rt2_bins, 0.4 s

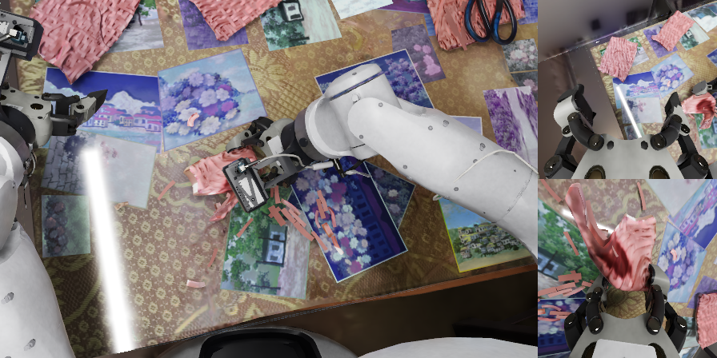R 387 93 24, -5 51 -86, 85 48 24, 63. L 450 351 188, 76 -20 -61, -25 -97 1, 121. Camera 160 210 864, 23 -17 -96, -5 -98 17

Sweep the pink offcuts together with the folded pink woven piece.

0 98 95 128 127 128 171 134 128 128 128 128 128 128 0
